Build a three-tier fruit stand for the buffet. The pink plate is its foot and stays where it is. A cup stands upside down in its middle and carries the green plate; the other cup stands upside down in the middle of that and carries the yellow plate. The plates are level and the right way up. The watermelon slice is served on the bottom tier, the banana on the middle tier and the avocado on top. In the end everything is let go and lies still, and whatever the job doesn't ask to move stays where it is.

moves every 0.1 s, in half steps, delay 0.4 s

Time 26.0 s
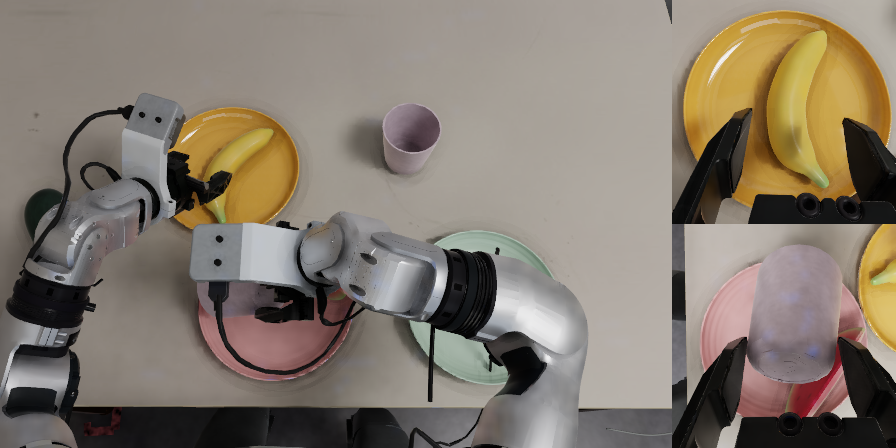C569 R480643288448585505495491600060e541608272 L461655331535567566590494458060e430629262

R510490506508472462490
R510496506508472462490
R508502508508466460490
R509514512508462454490
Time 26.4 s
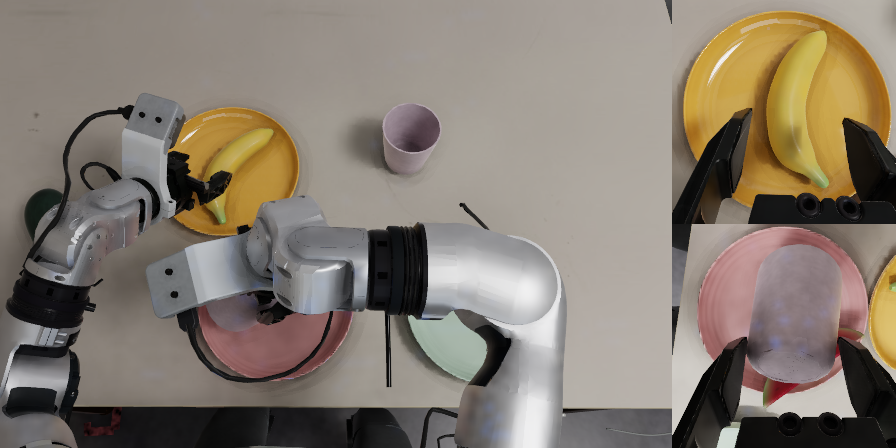C569 R480644286476597501465491593060e531594275 L461655331535567566590494457060e430629262

R511520516510460451490
R513522517508466458490
R513518519508472464490
R511510518507486480490
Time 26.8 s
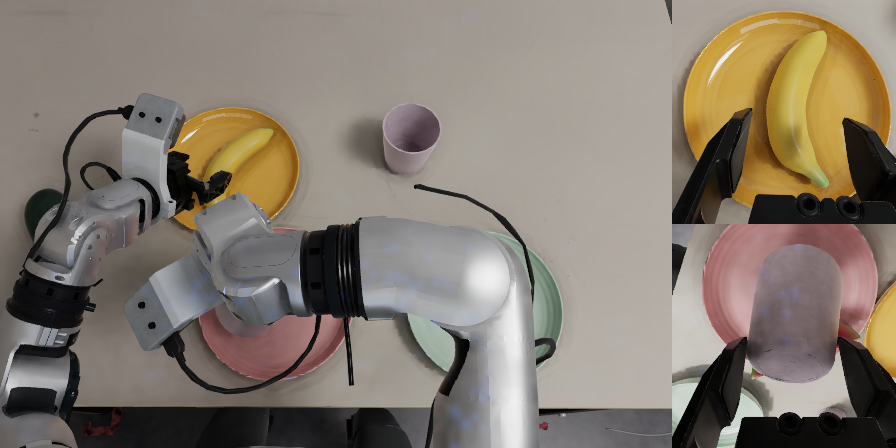C569 R480643285499600502443498582060e521587274 L461655331535567566590494457060e430629262

R509502518506496490490
R509498516504504498490
R507496514
R504498510
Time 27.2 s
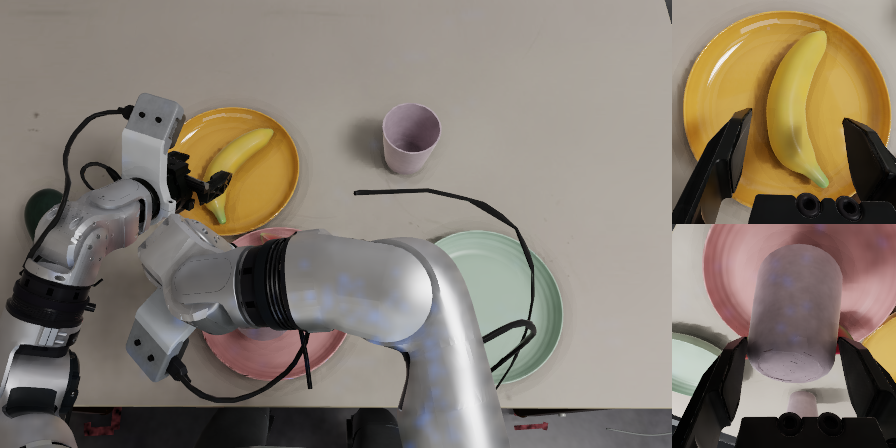C569 R480647285522597508427511567060e511587272 L461655331535567566590494457060e430629262

R504498510
R504498510
R504498506
R502498504
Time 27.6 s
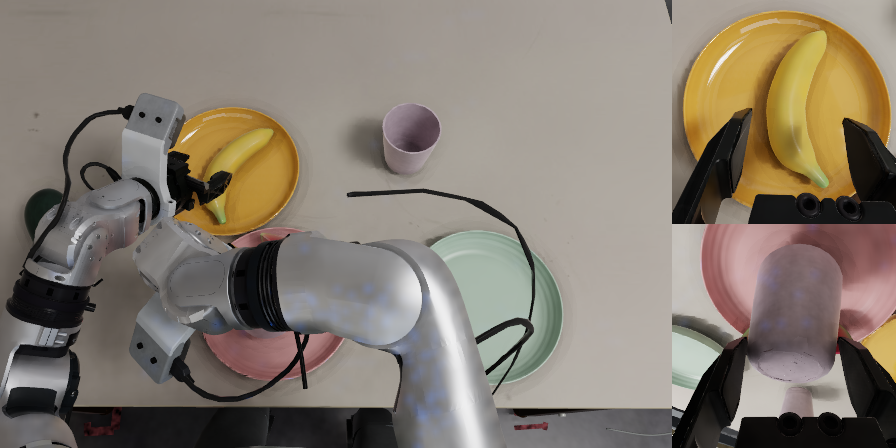C569 R481647286524597509426512566060e510587272 L461655331535567566590494457060e430629262

hold
hold
hold
hold
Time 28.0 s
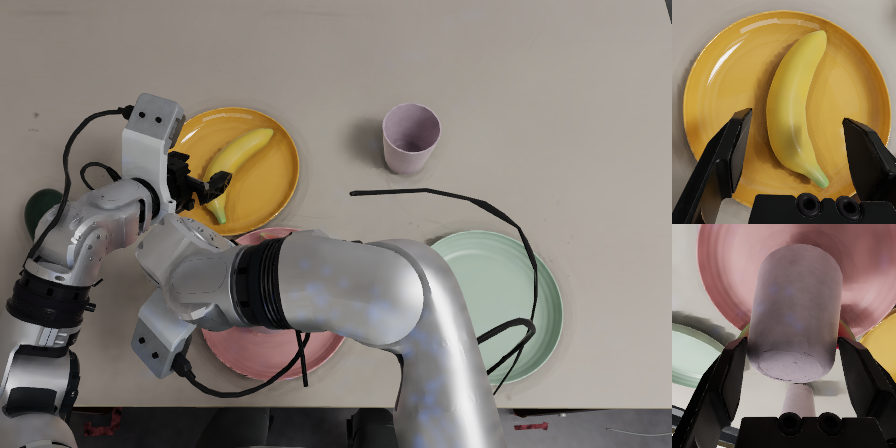C569 R481647287524597509427512567060e510587272 L461655331535567566590494457060e430629262

R500516500498498498490
R502532500498498496490
R502544500
R500546500
R500530500
R500514502
R502506500
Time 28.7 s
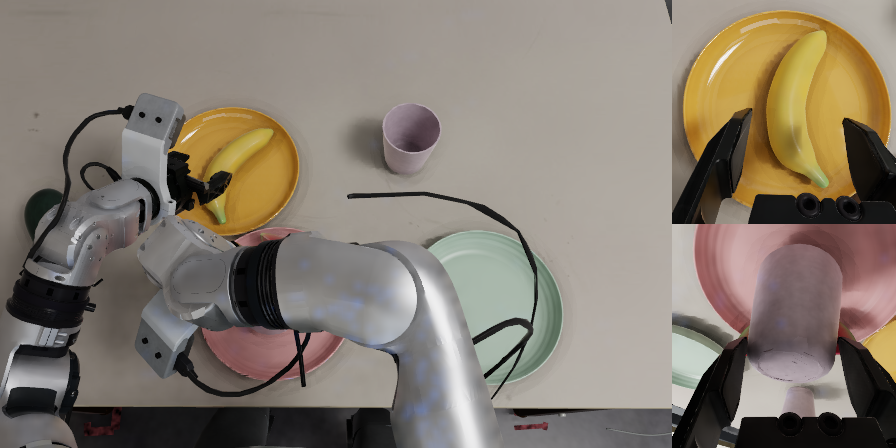C569 R481650287525596509426513567060e509588272 L461655331535567566590494457060e430629262

R500504498
R500504496
R500504496
R500504496
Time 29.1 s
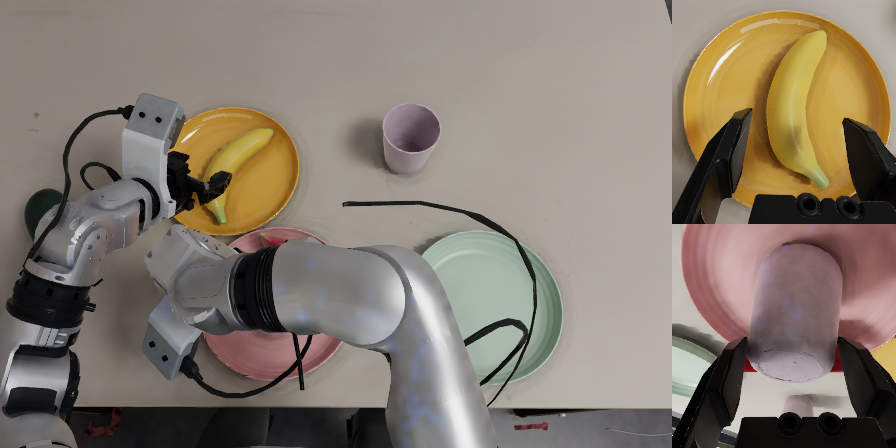C569 R481654287526596509426513566060e508591272 L461655331535567566590494457060e430629262

R500504498
hold
R500502498498500500515
R500502498498500500515
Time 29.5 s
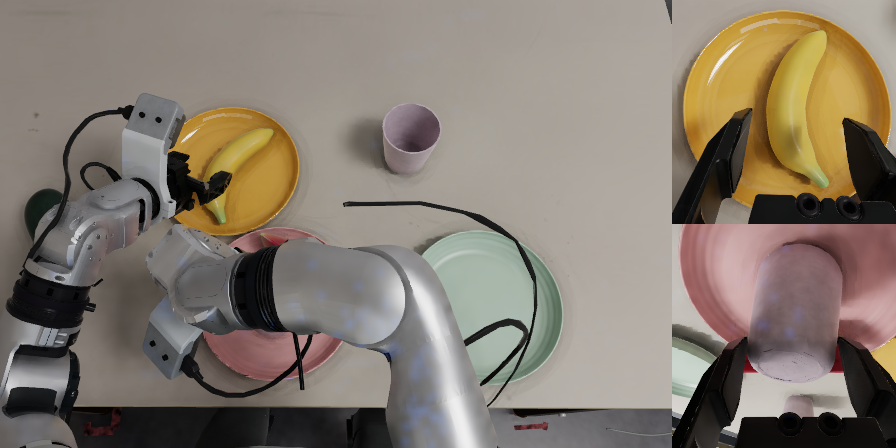C569 R481654287526596509427513567060e508592272 L461655331535567566590494457060e430629262

R500502498498500500511
hold
hold
hold
hold
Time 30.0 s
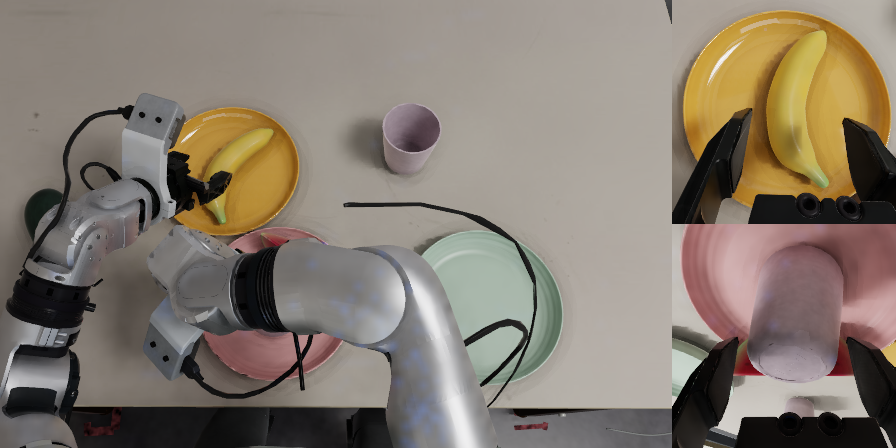C569 R481655287526596509427514567073e508592272 L461655331535567566590494457060e430629262

R494474498
R488450495
R488448493501510514500
R494464492497520528500
R499478488496532540500
R497484484496536548500e571496513
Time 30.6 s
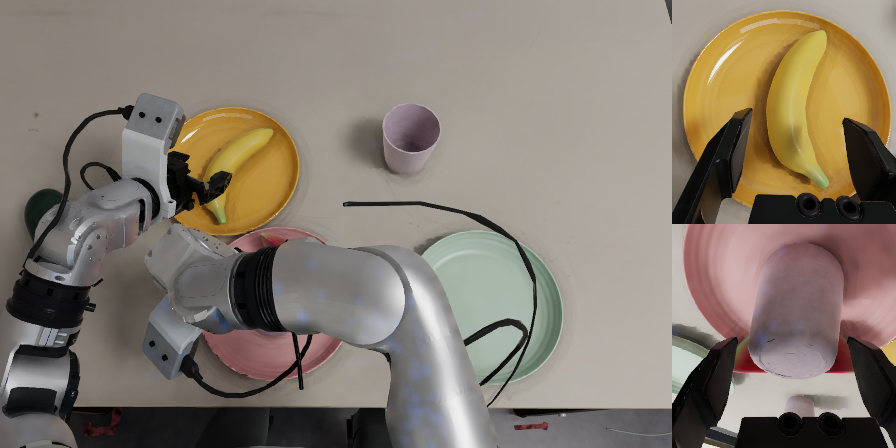C569 R481653287526596509427514567073e509591272 L461655331535567566590494457060e430629262

R499486484496538552500
R499486482497540554500
R499486484497540556500
R499482486499542558500
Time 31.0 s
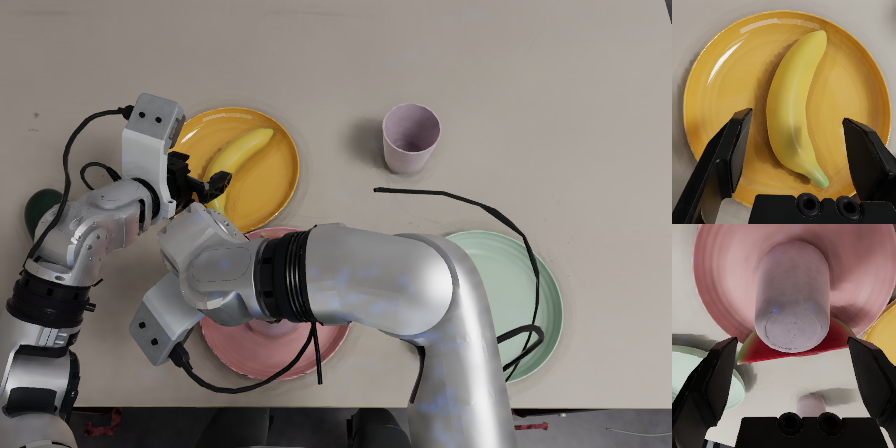C569 R481647287511599506436502576073e516588273 L461655331535567566590494457060e430629262

R506476490499542562500
R510470492499542564500
R522458499501542566495
R532450501501542568495
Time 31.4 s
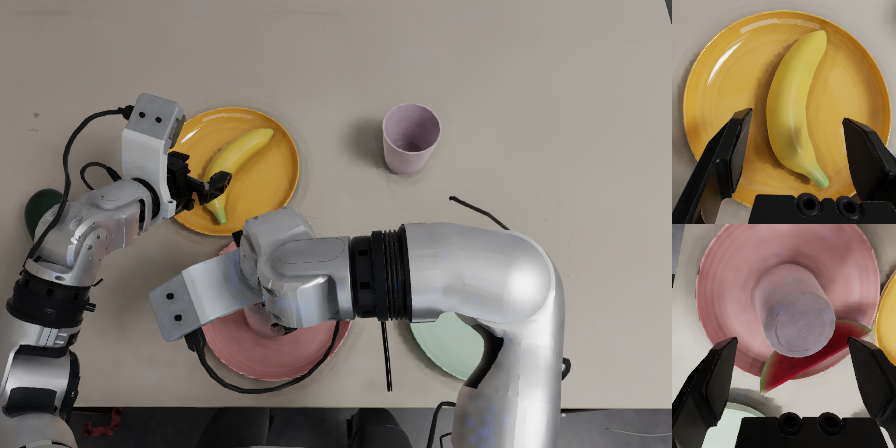C569 R483646286479598504462488592073e532594274 L461655331535567566590494457060e430629262

R560436507501540570488
R577424510501536572491
R600428507511520558483
R608438499518506543487
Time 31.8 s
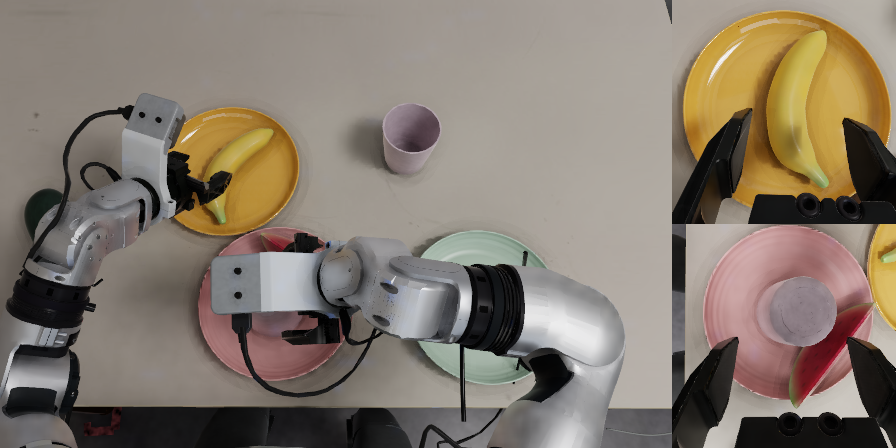C569 R488644285448584512498485599071e550607266 L461655331535567566590494457060e430629262

R618472488537486510482
R619500476549472484488
R612528461558462457486
R608542455559460443491
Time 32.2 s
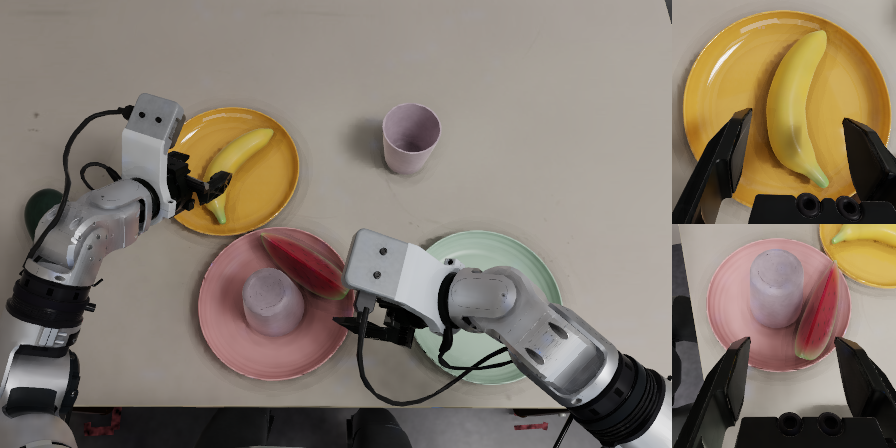C569 R506638285426562524527495596052e568611242 L461655331535567566590494457060e430629262

R606550447557466431490
R607552443553474425494
R607552437546486422494
R605548437542492420500
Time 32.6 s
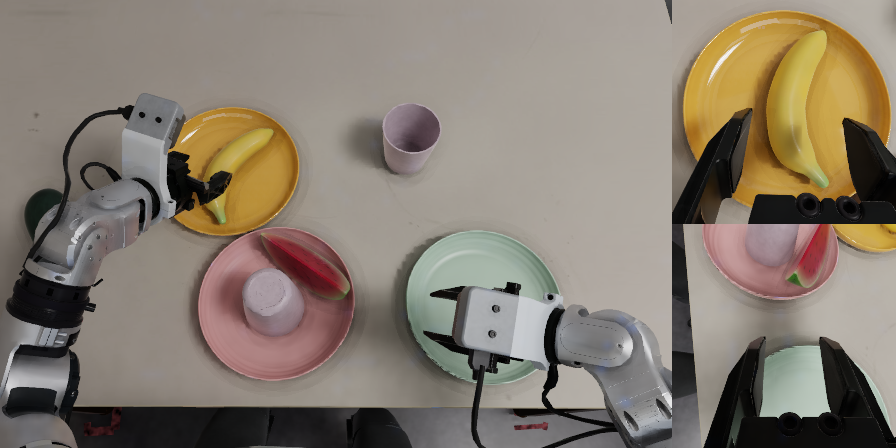C569 R528643278429564528515474595033e571606221 L461655331535567566590494457060e430629262

R585540442533496430500
R566532451523498443500
R535516472512498467500
R511504485503496484500
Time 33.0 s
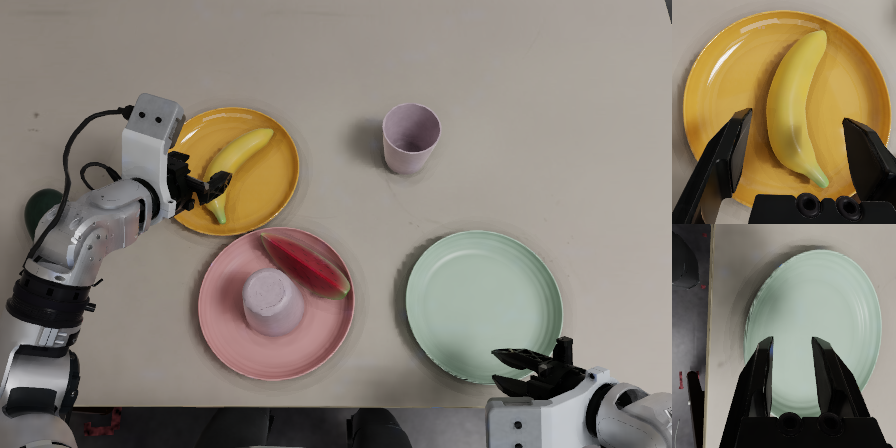C569 R547654267456579542489448585023e566610205 L461655331535567566590494457060e430629262

R498496496500496496500
R494498496
R494498494
R494498494
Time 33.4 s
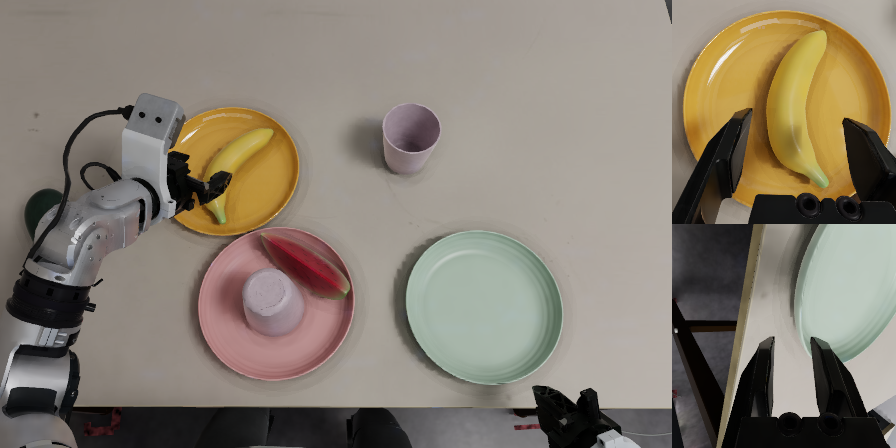C569 R558660260480582554474443578022e558615194 L461655331535567566590494457060e430629262

R494498496
R496498500
hold
hold
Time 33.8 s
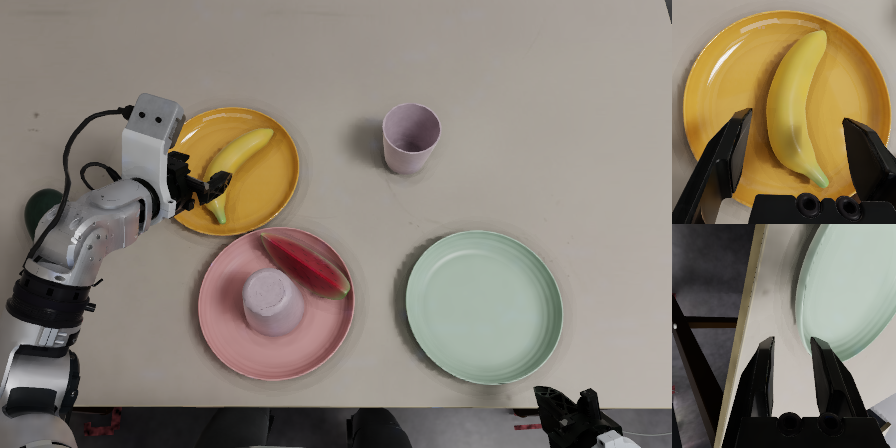C569 R558660260481582553472443577022e558614194 L461655331535567566590494457060e430629262

hold
hold
R494514508
R489526519
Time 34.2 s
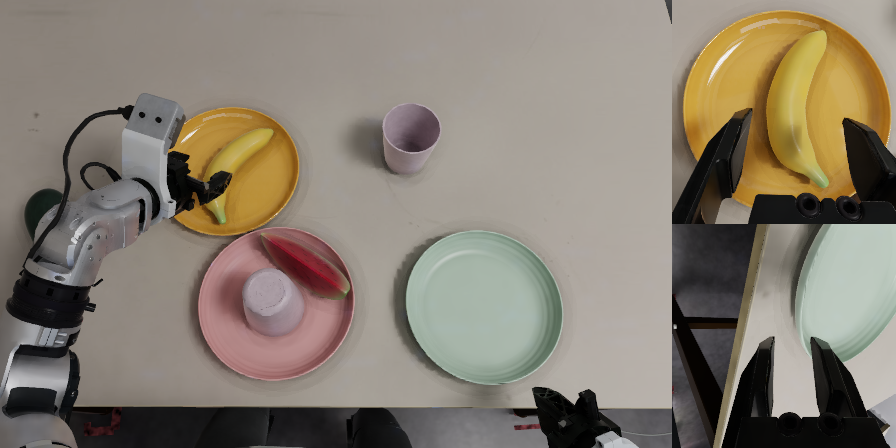C569 R558659259480582553472443577022e558614193 L461655331535567566590494457060e430629262

R487538527
R489542527
R491542524
R493540522
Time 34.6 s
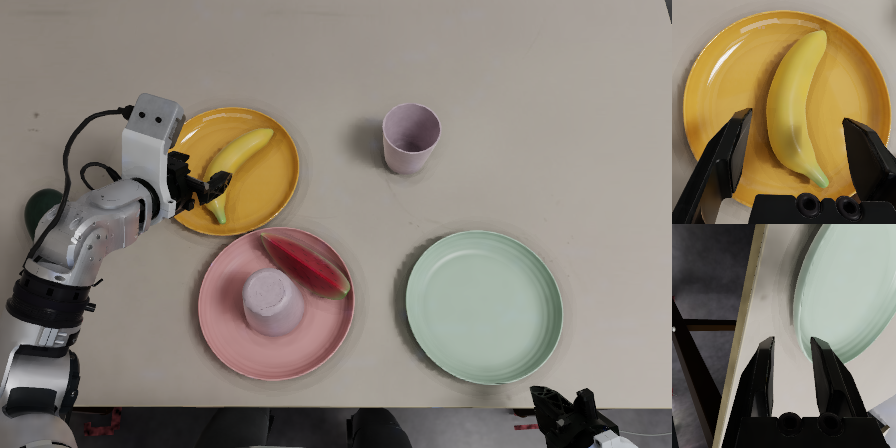C569 R557660260479582554472443577022e558615194 L461655331535567566590494457060e430629262

R495528512
R498516504
R502506500500500498477
R502504502500500498477
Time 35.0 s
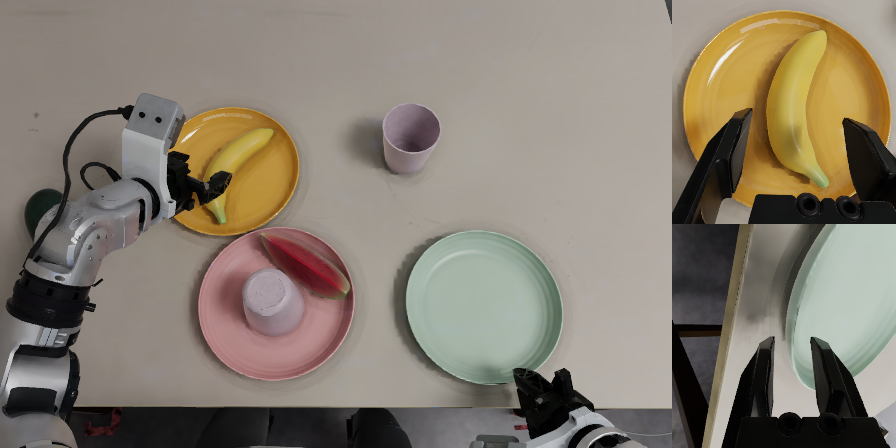C569 R555666266479582554472442577022e559620198 L461655331535567566590494457060e430629262

R502502502500500498491
R502504502500500498494
R502504498498500498494
R500504498498500500494
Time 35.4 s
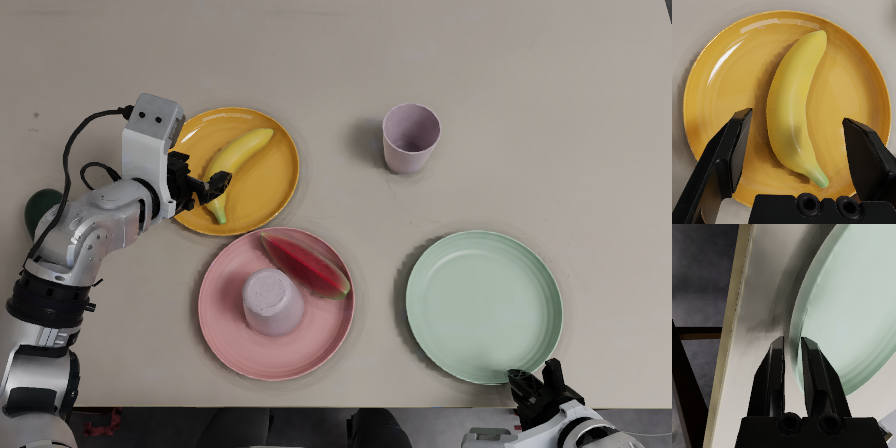C569 R554668267479582553472443577008e559622199 L461655331535567566590494457060e430629262

hold
hold
hold
hold
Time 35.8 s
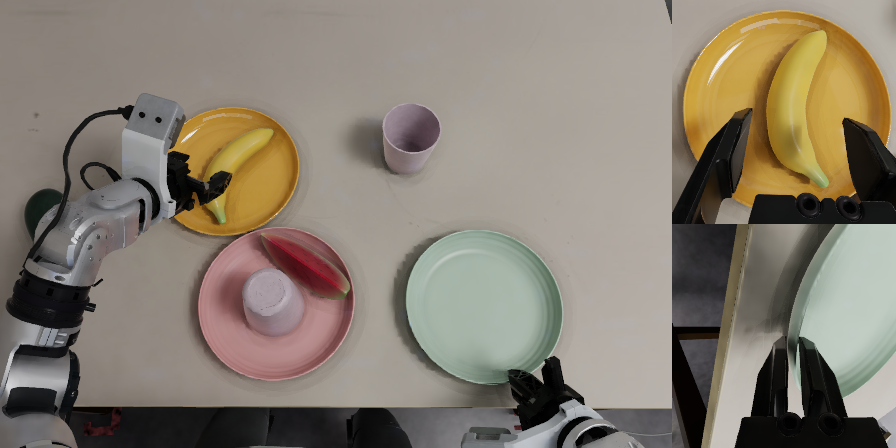C569 R554668267479582554472442577006e559622199 L461655331535567566590494457060e430629262

R500478500
R500452500
R490434506502494504494
R475424521508488510494
R442426539509470524494
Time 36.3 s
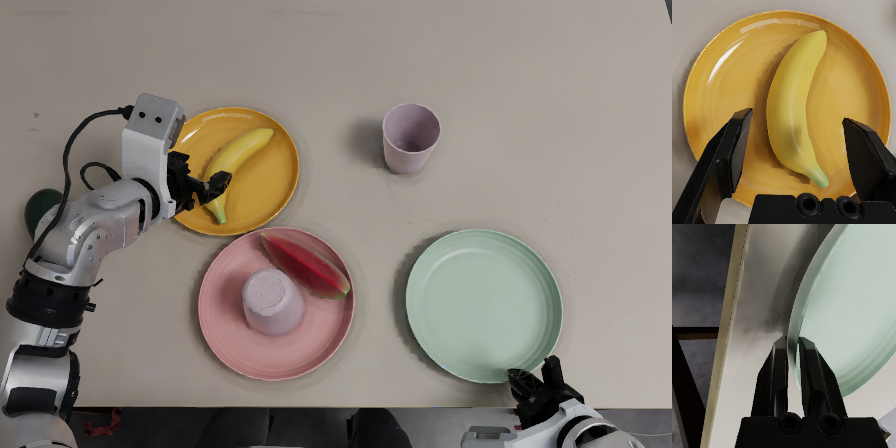C569 R554668267479582553472443577006e559621200 L461655331535567566590494457060e430629262

R414426550508456538494
R391430557508444546494
R384438551504440550494
R372444540504436534494
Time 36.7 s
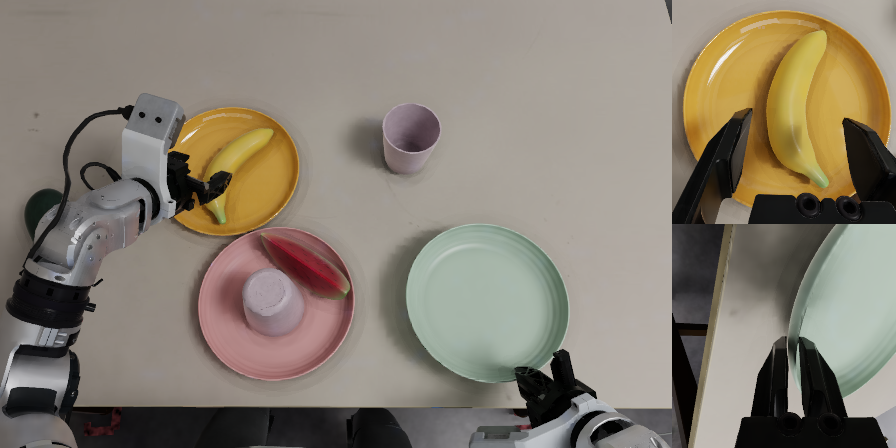C569 R553660267476583550468444577006e562617202 L461655331535567566590494457060e430629262

R363450526503434518494
R358462503506436490494
R359468489509438470494
R387482477508454462494
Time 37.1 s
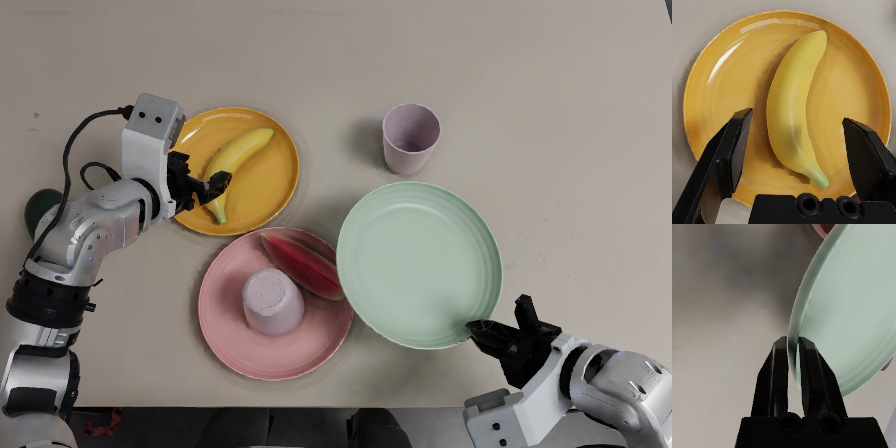C569 R535647278444572540457433560006e568615217 L461655331535567566590494457060e430629262

R417492478508468462494
R459504484503486476494
R482500493502494492494
hold
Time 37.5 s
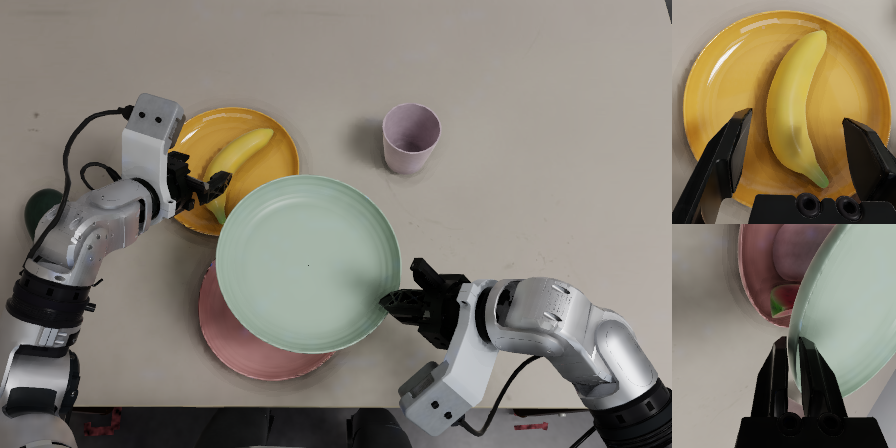C569 R511639281437575521433434534006e568615237 L461655331535567566590494457060e430629262

R494492502
R494490504
R494490504
R494492504
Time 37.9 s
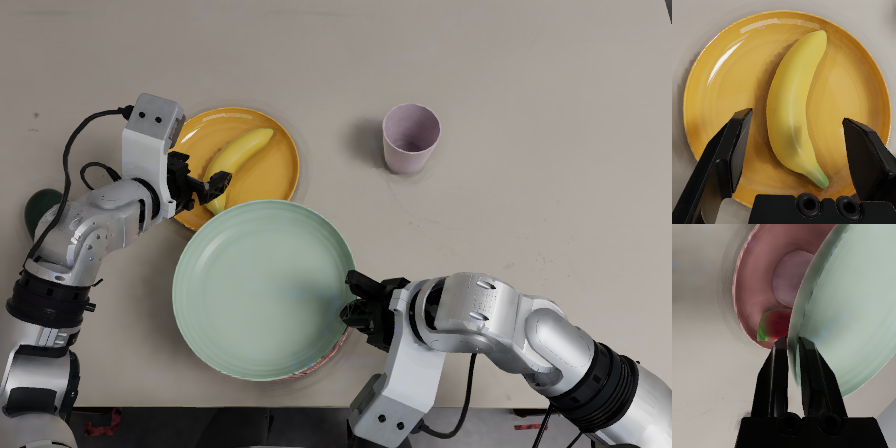C569 R504640278447583515421445526006e565615247 L461655331535567566590494457060e430629262

R496492502
R498494502
R500496502
hold
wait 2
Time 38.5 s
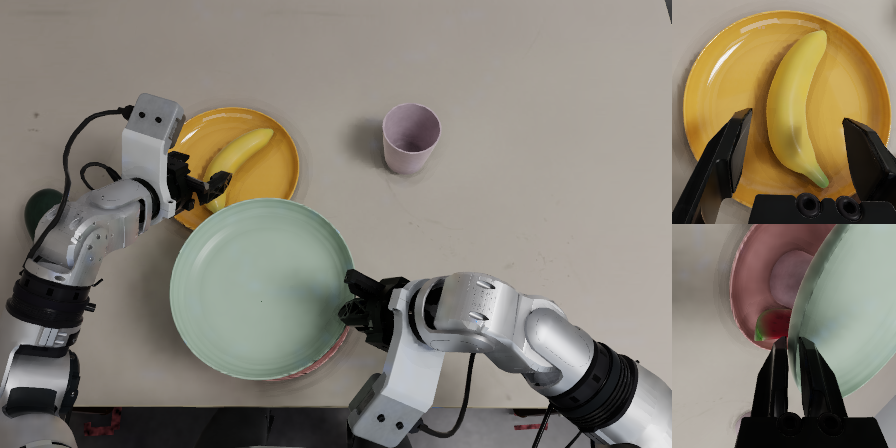C569 R504639278446582516421443525006e565615248 L461655331535567566590494457060e430629262

hold
L505516512500502498500
L507530526502504498500
R500514500500500498494 L510544534
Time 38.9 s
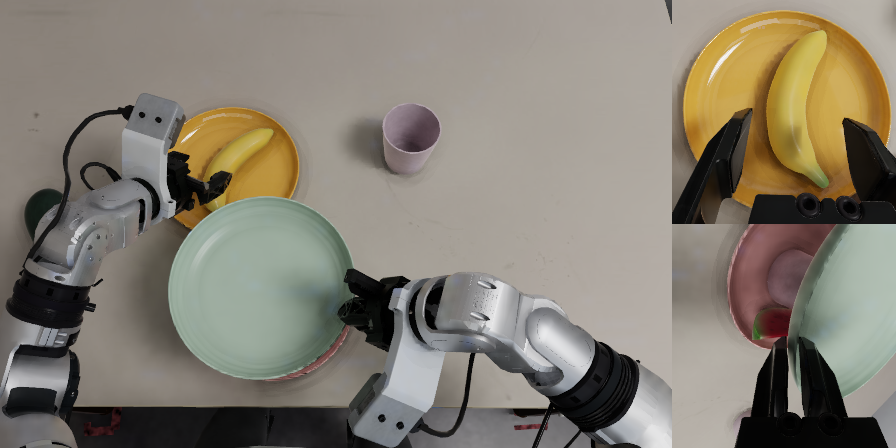C569 R504639278445582516422443525006e565615248 L461655331535567566590494457060e431629262

R502530500498500496494 L514550535
R502542500e502506494 L511548529
R502546500e502508492 L509542526
R502532498 L505524516
R502518498 L504510508
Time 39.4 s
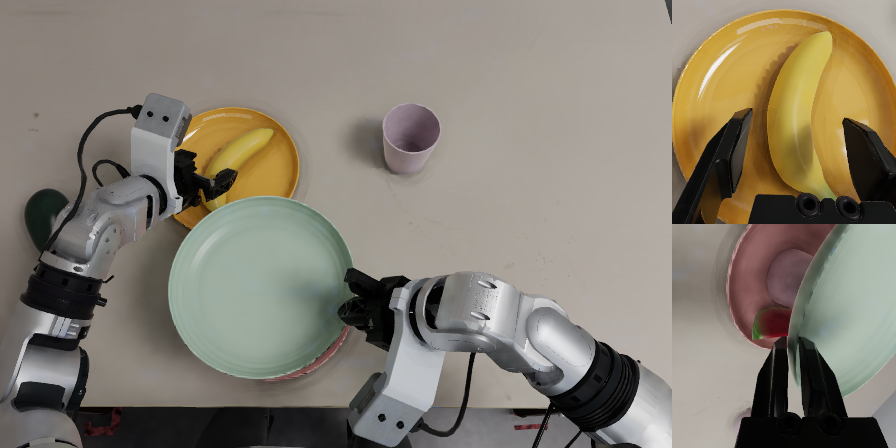C569 R503640278445582516422443525006e565615247 L462661335537566565590492456060e433629263

R500506498 L504500502500502502463
R500506498 L506496502500504500463
R500506498 L506496502500504500476
R500506498 L506498502502502502485
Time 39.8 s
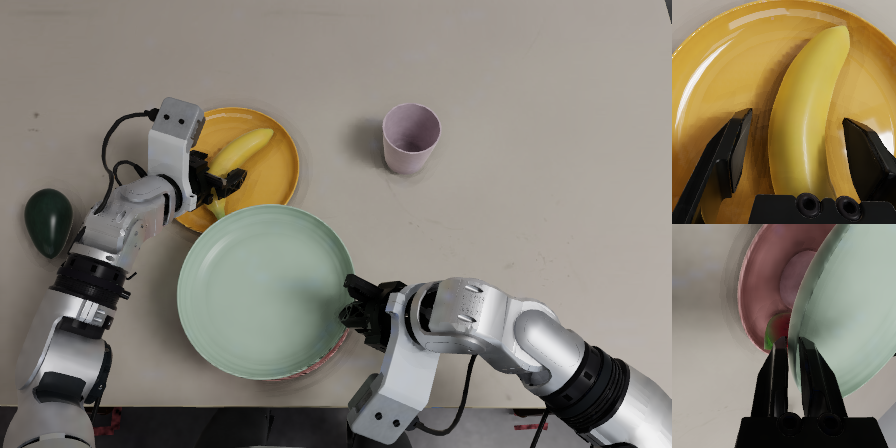C569 R504645279446583516421444525006e565616247 L463667338537566565590493457060e437630265

R500504498 L502498502502500502486
L504498502502500500486
hold
hold
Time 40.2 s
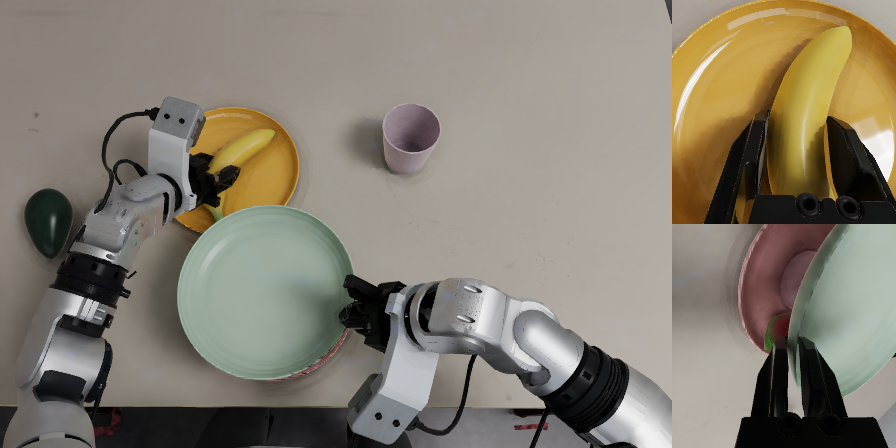C569 R504646279447583516421444525006e565616247 L464667338538566565589492456037e437629266

hold
hold
R500500498500500498516 L500474498
R502500498500500498516 L498448498
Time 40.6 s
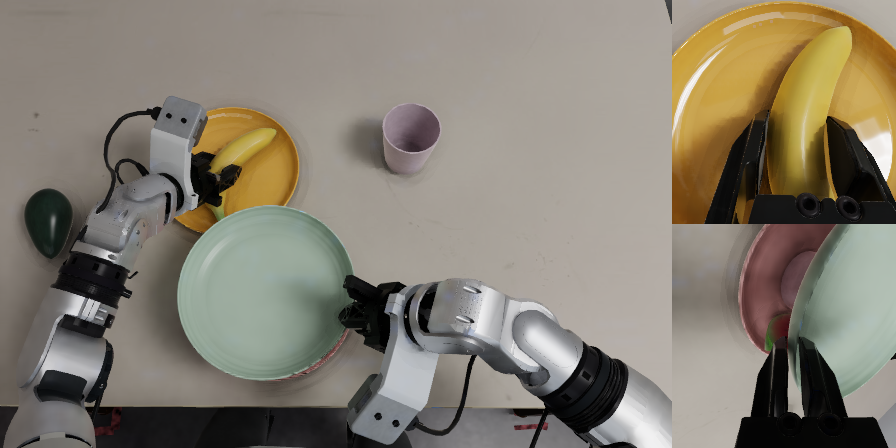C569 R504646279447583516421444525006e565617247 L464667339538566565589493456037e437629266

R502500500500500498512 L504430492498508498490
L507422488500514498490
R516482497502502502500 L514414467498532496490
R528464493502502504500 L524406449498546494490
R539454484505500518500 L529398433496560494490
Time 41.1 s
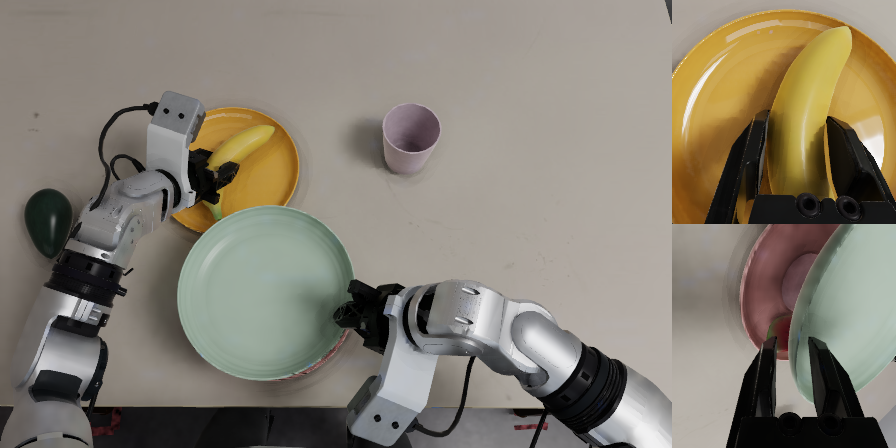C569 R504646278447583515420445525020e565616246 L464663338537566565589494455037e436628266

R543454482509496530500 L538402420494566494490
R546466496506506540505 L538420406494562496490
R541468514504514548505 L539438392496558496490
R538474534492530548511 L543476382498540498490
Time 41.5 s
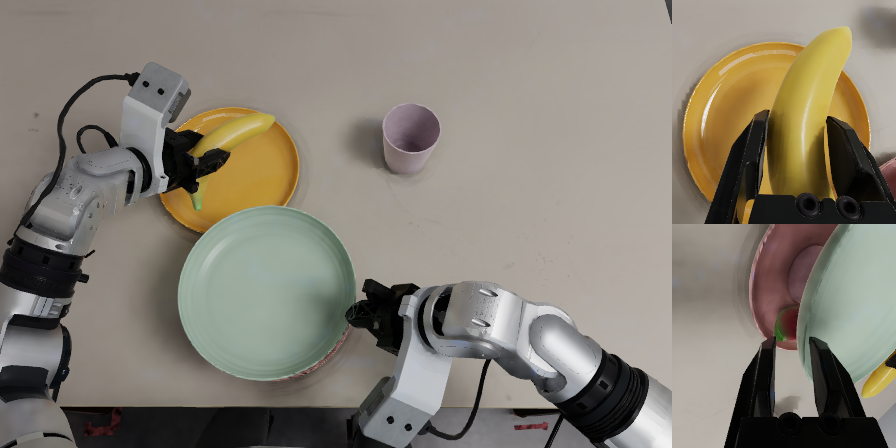C569 R508643278447583517421444526021e567614243 L465647333550566557579494439037e430620266

R540476548482538545509 L542504378500524500490
R537478556472546543513 L535518400502510500490
R535486556464550542509 L525514427506500500490
R535488558460552540514 L510506465506496500490
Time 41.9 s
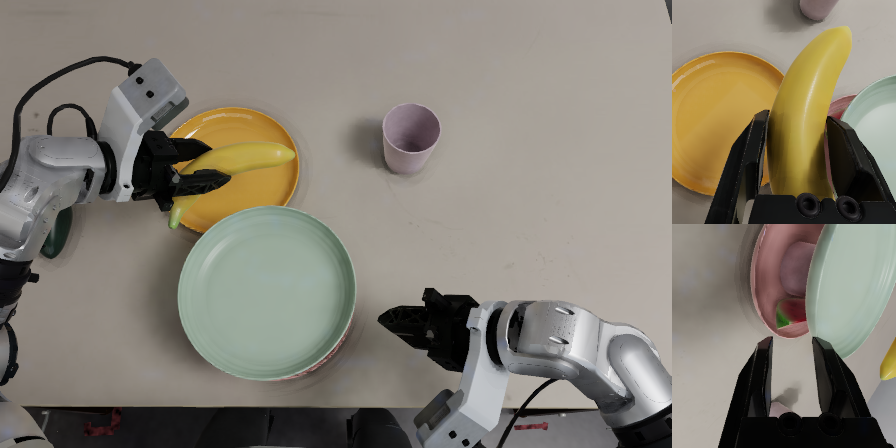C569 R516640277431570521437429532027e571610232 L471634318567566535552492415037e423612264

R535488560458554540510 L505498486
R533490563456556540514 L498492502
R533492563454556540510 L496496502
R531496569454558538513 L496496502
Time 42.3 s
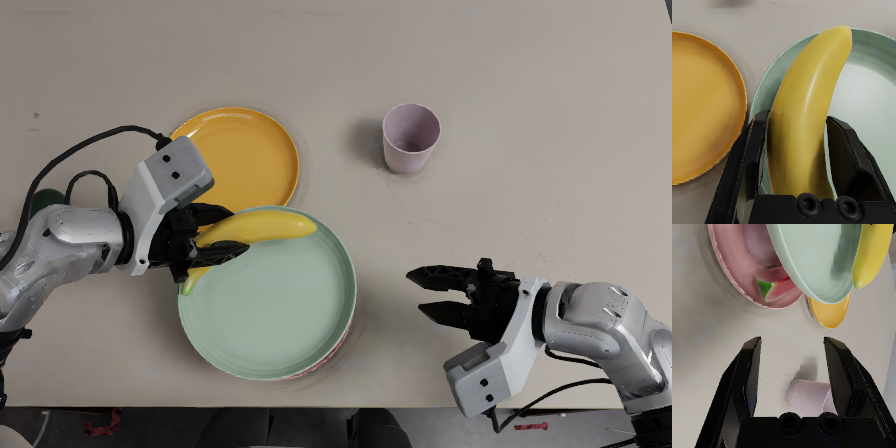C569 R522638286423556530467425557043e570611231 L477638301568567530546492412037e420617257

R531498571454560536509 L496496502
R528506575453564532511 L496498502
R526512579451568530508
R520520583451570526509
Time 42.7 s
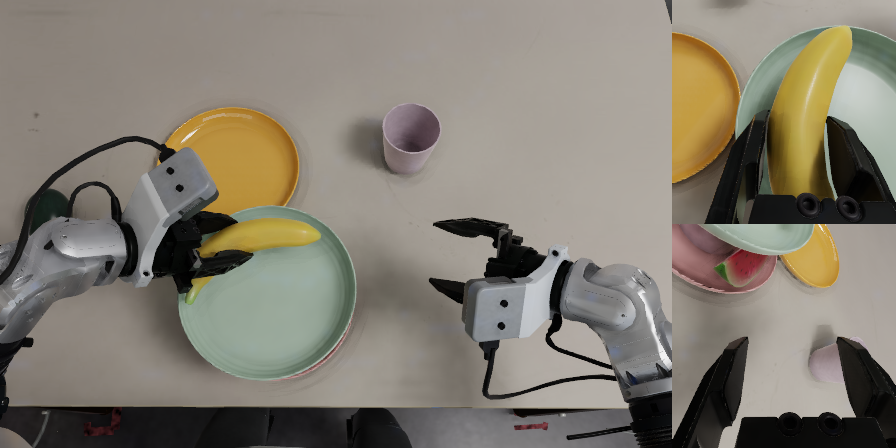C569 R528637297423549542506440580060e570612233 L477637300568566531546494412037e420618257

R518528585451570522506
R514538585451572514506
R512544586448572510500 Le494490498
R509542568456560504500 Le494488498
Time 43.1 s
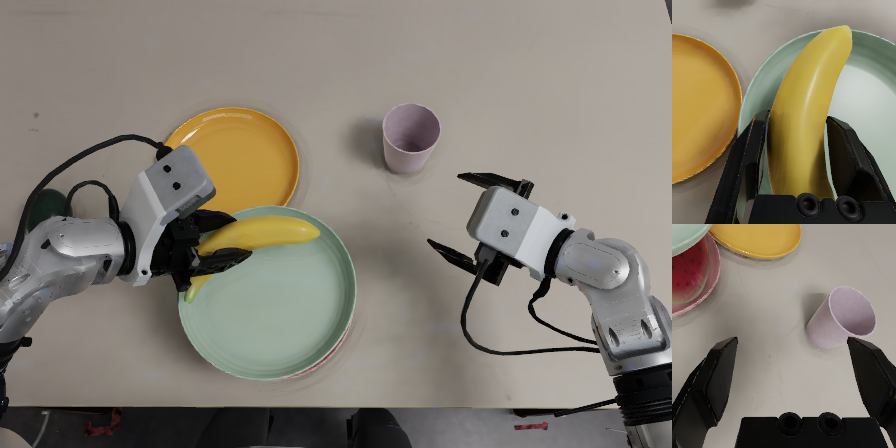C569 R531638310433548557546467582074e568614240 L477637300568566531547494412037e420618256

R511538554464550502500
R513522529480530499500 L506498500
R511506514492514498500
R508494504
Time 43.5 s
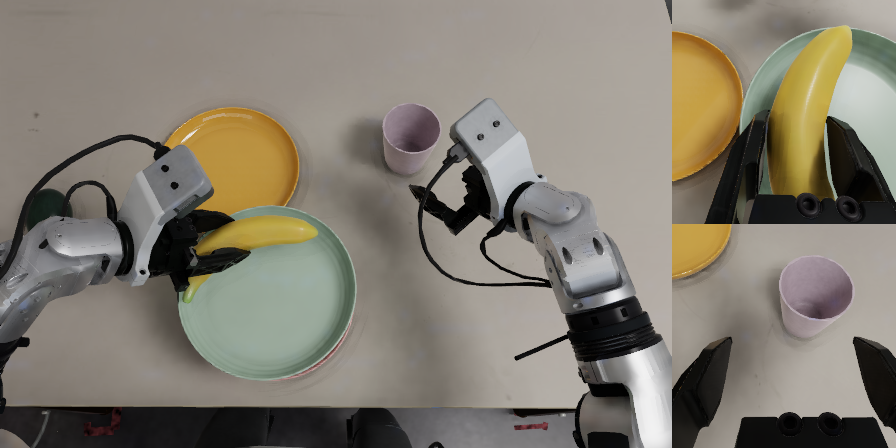C569 R531643326453560565578494562081e562616253 L477637300568566532548493412037e419618256

R500488504
R498488506
R498486506
R498488506
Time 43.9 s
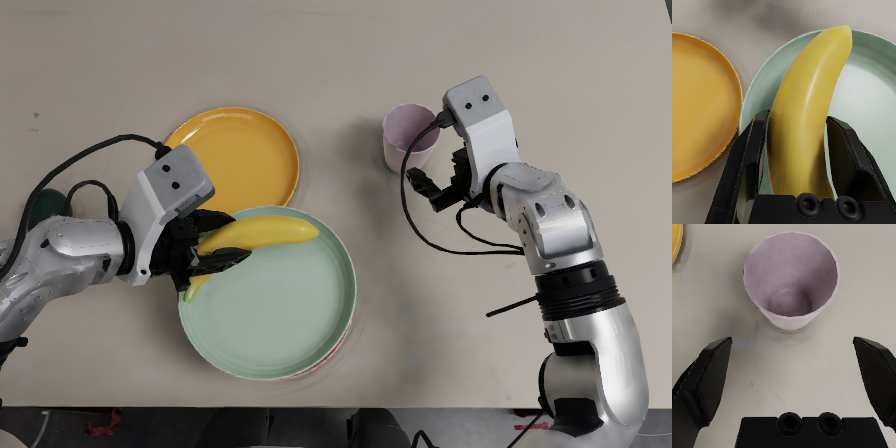C569 R533649331465569563588501548081e556616260 L477637300568566531547493412037e419617256

R498492504
R500496502
hold
hold
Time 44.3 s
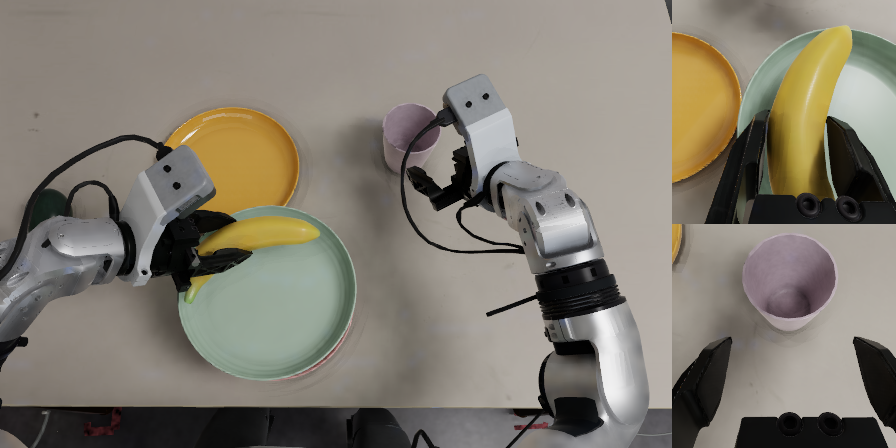C569 R533648331465569564588501548081e556616260 L477637300568566531547493412037e419617256

R489508521 L500516502
R476518539 L500532504
R474536551 L498542506
R482552551 L500542504
R488554547 L500526502
R492552538 L502512500
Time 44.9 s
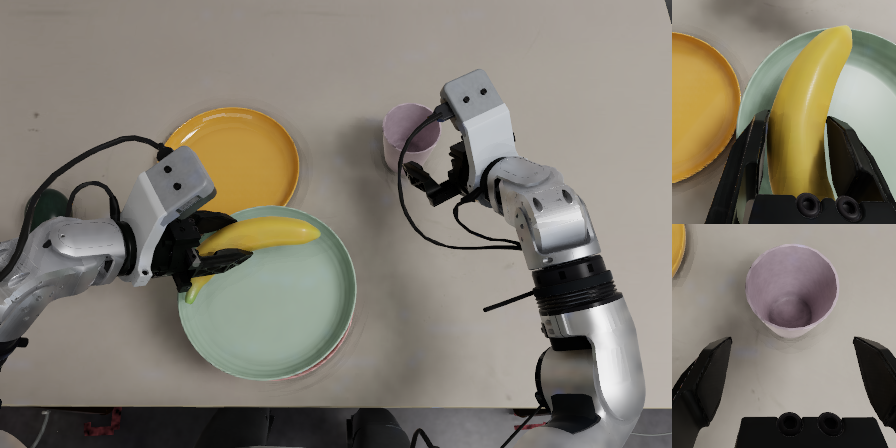C569 R530647334464567565588501548081e554616261 L477638300568566531547493412037e419617256

R505536522500502494500 L502504500
R514522507500502494500 L502504498
R512512497 L502504498
R502508498 L502504498
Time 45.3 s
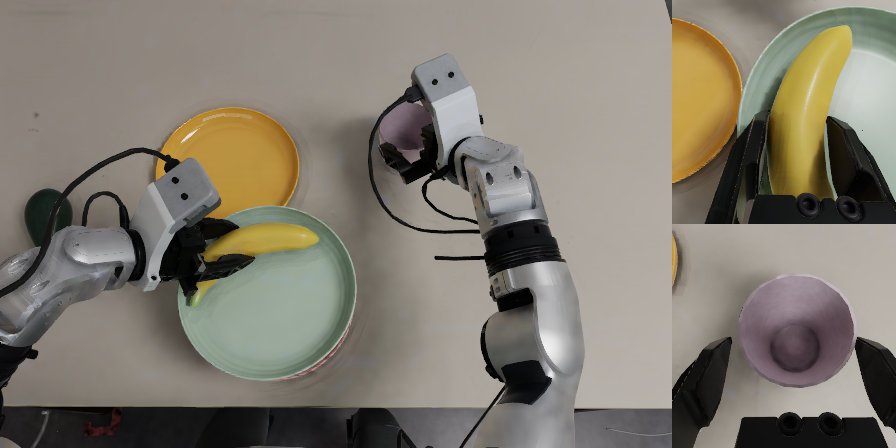C569 R524654343463566565588502548081e544615269 L477644301568566532548493412037e419620254

R498506498498498496477
R500508496498498496477
R500504498500498496484
R498502498500498498484
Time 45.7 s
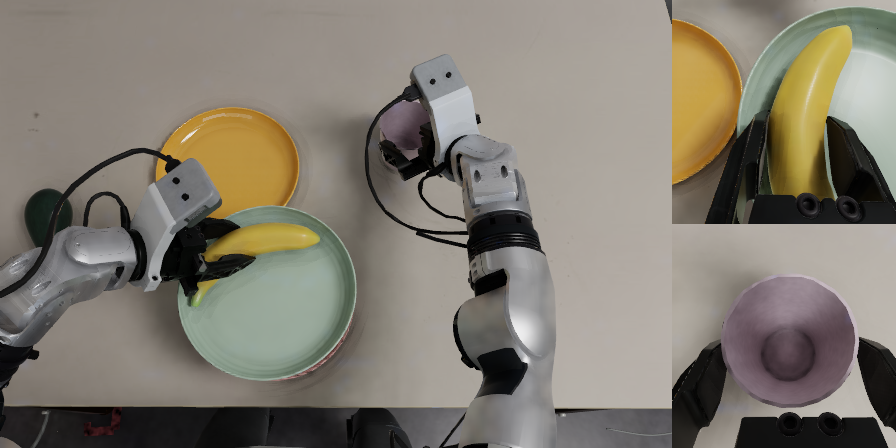C569 R525656345464566566588502547081e538614271 L477644301568566532548493412037e419620254

R500502498500500498484
hold
hold
hold
